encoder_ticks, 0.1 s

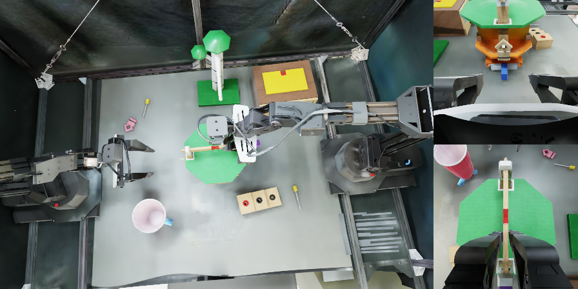R joints -10 -7 17 6 49 -11, 48 -45 214, -1 51 -86, 100 0 -1, 7. L joints 23 -31 77 -130 27 144, 44 180 134, -2 -91 -41, -100 2 0, 62. Camera -184 -12 1019, 28 -1 -96, -9 -100 -1
1939,1973,2242,2119,2602,1922,7,2308,1695,2920,573,2358,3683,62

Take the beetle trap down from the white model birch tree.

1941,1969,2242,2119,2594,1924,0,2308,1695,2920,573,2358,3683,62
